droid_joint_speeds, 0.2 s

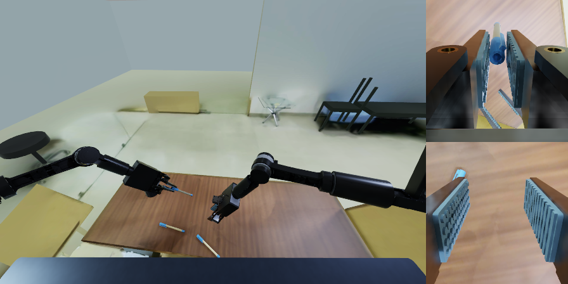R joints -21 66 -87 80 55 -13, 416 7 147, 7 44 -90, 96 -26 -5, 40. L joints 14 22 -99 67 -52 113, 500 196 225, 18 -58 -79, 69 -50 53, 12. Torso joints 324. Base. Camera 106 -1 820, 78 1 -63, 0 -100 -1

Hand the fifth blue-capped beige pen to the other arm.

[-0.12, 0.78, 0.24, -0.83, 0.51, 1.49, 0.50, -0.47, -0.15, -0.20, 0.99, -0.32, -0.74, 0.92, 0.000, 0.000, 0.000, 0.00]
